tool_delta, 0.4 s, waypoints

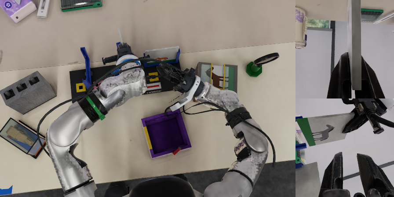R 38 770 313, -86 -28 42, 29 -96 -4, 19. L -68 737 363, -20 55 81, -97 3 -26, 5. Camera 958, 0 96 28, 100 0 0

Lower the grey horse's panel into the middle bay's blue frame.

R500500500500500500502 L500507511494494501495
